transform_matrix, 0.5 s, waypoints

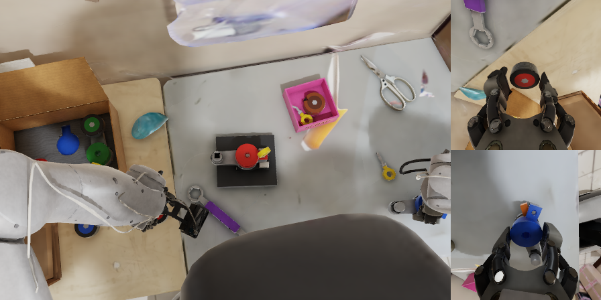R 220 -457 44, -9 -24 -97, -94 34 0, 61. L 305 180 61, -1 1 -100, -83 56 2, 59. Camera 183 36 1088, 23 -4 -97, -16 -99 0
right matrix: -0.329 -0.940 -0.091 0.220 -0.908 0.342 -0.242 -0.457 0.258 0.003 -0.966 0.044; gripper: 0.061
left matrix: -0.558 -0.830 -0.014 0.305 -0.830 0.558 0.008 0.180 0.001 0.016 -1.000 0.061; gripper: 0.059

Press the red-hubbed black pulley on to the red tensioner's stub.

right matrix: -0.330 -0.940 -0.090 0.220 -0.908 0.342 -0.241 -0.457 0.258 0.002 -0.966 0.044; gripper: 0.020
left matrix: -0.303 -0.953 0.006 0.370 -0.953 0.303 -0.007 0.083 0.005 -0.008 -1.000 0.126; gripper: 0.018
